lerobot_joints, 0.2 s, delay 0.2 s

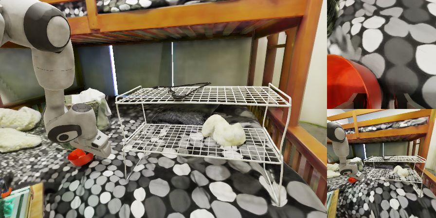R joints 16 33 34 -142 39 189 8, 329 364 45, 5 34 -94, 65 -72 -23, 31. Camera 251 -450 491, 50 82 -30, 85 -53 -4
{"j1.pos": 15.6, "j2.pos": 33.1, "j3.pos": 34.3, "j4.pos": -142.3, "j5.pos": 38.7, "j6.pos": 188.6, "j7.pos": 8.3, "grip.pos": 39}

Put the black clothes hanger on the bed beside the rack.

{"j1.pos": 15.6, "j2.pos": 32.8, "j3.pos": 34.3, "j4.pos": -142.6, "j5.pos": 38.7, "j6.pos": 188.6, "j7.pos": 8.7, "grip.pos": 39}
